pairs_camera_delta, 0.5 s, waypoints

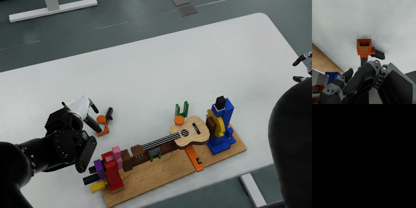R 357 -84 861, -98 -11 17, 17 -91 39, 33, tips -46 122 179, -51 176 197, -52 124 145, -72 130 134, -91 136 124. L -158 41 941, 64 17 75, -42 -74 53, 45, tips 51 106 185, 54 185 196, 55 125 144, 76 130 135, 96 133 126. Camera 858, 0 -58 -82

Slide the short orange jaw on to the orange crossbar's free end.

R: position x=+0 y=+0 z=+0 grip=+3 thumb thumb_x=+0 thumb_y=+1 thumb_z=+0 index index_x=+0 index_y=+0 index_z=+0 ring ring_x=+0 ring_y=+0 ring_z=+0 | L: position x=+3 y=+2 z=+6 rotation rx=+0.0 ry=-0.2 rz=-0.1 grip=+6 thumb thumb_x=+0 thumb_y=+0 thumb_z=+0 index index_x=+0 index_y=+0 index_z=+0
